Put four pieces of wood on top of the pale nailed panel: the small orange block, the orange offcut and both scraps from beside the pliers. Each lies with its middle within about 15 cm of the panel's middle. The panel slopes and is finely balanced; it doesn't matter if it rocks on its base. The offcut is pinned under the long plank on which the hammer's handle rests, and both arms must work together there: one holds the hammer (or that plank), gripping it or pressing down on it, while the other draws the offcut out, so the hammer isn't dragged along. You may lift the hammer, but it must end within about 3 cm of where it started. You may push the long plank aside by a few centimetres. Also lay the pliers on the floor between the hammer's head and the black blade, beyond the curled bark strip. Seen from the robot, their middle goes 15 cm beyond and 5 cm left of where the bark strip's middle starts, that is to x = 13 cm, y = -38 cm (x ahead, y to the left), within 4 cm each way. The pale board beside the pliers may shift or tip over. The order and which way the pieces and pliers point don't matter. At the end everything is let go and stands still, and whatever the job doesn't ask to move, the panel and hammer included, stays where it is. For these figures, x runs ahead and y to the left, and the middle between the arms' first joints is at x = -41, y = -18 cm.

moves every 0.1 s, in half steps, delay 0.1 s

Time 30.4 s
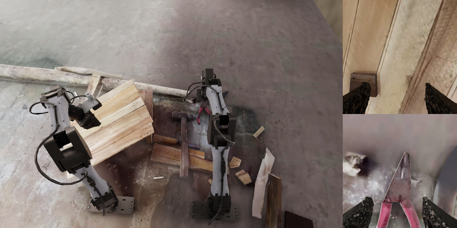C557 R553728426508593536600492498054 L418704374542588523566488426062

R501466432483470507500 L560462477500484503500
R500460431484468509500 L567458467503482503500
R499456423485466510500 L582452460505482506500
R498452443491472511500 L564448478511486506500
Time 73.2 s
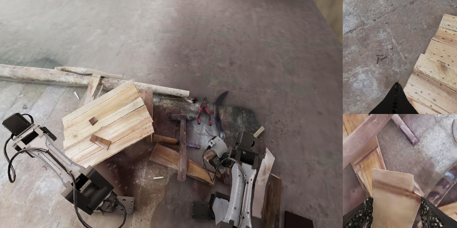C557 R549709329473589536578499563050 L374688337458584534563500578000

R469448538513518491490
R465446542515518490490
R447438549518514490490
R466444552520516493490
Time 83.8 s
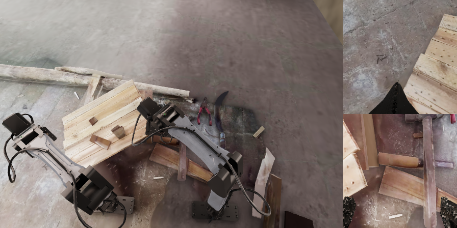C557 R498686353503593537599502487091 L374688337458584534563500578000

R593512479496542498500
R585514478497538497500
R589514480500540497500
R591516479502542496500
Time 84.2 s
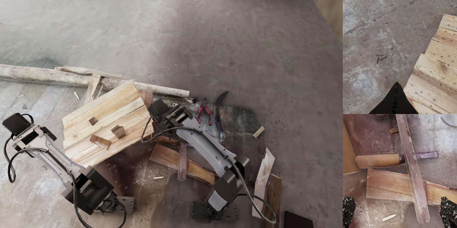C557 R509690352510594533595500469091 L374688337458584534563500578000

R583514482503538497500
R583512485503542495500
R586516485502544493500
R573512486500536494500
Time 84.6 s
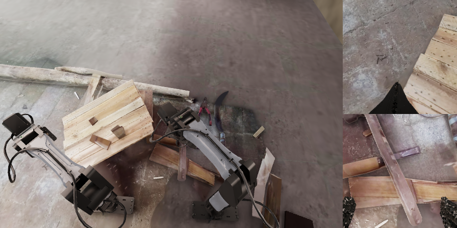C557 R520695350519594528587497451091 L374688337458584534563500578000

R577516485502538493500
R583516482501542492500
R573512483501536492500
R576514483498538489500
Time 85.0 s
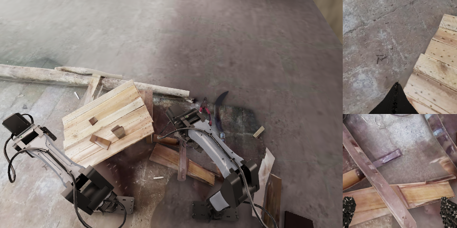C557 R531700349527594522576493436091 L374688337458584534563500578000

R581518479494540487500
R597526473494546484500
R602530471495548483500
R580522472498538486500
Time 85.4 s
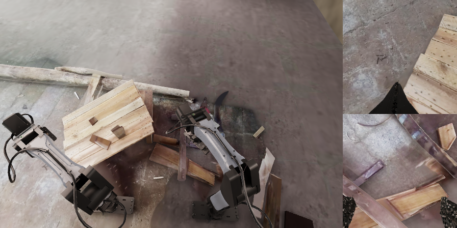C557 R542704348534593513561488422091 L374688337458584534563500578000

R578520476504536486500
R582520481511538485500
R575516482509534486500
R578514482514534485500
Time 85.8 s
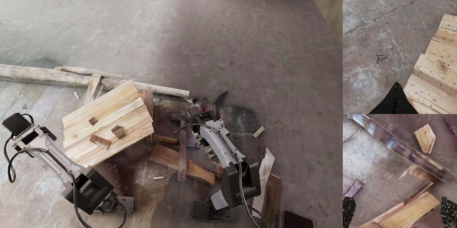C557 R554710345542591504544484412091 L374688337458584534563500578000

R580516485516536485500
R572514482514532485500
R576514483515534484500
R579518486518534481500
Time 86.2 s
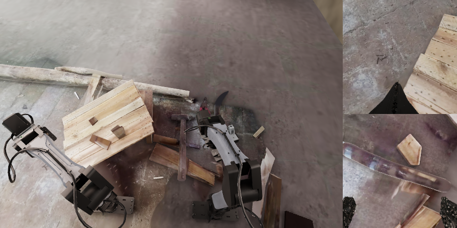C557 R564715343547588500527486405091 L374688337458584534563500578000

R572514485515530484500
R575516485515532481500
R577518488520532480500
R567514486515528481500
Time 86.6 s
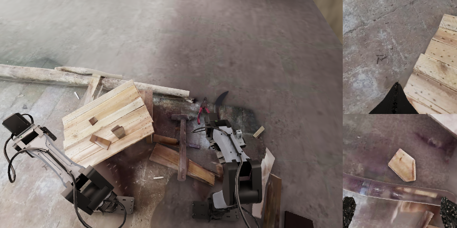C557 R575719342552585498511491401091 L374688337458584534563500578000

R562522485512524484500
R554524492512518484500
R553532488509518486500
R543528488506514489500
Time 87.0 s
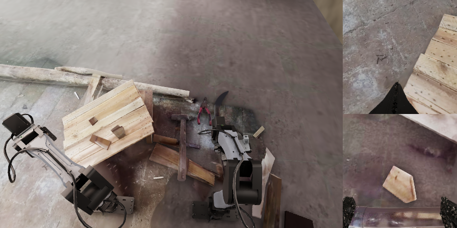C557 R583724341556583496498497400091 L374688337458584534563500578000

R532526493505508490500
R526526493501504492500
R522524491499502493500
R520520490496502493500
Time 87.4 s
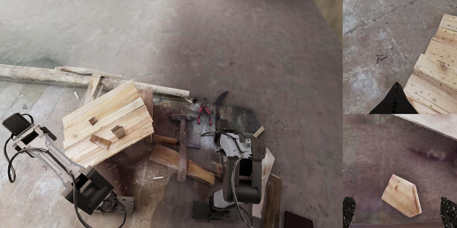C557 R587729341558582497493501400091 L374688337458584534563500578000

R519516488495502494500
R519516486495502494500
R519518483493500495500
R518516481493500495500
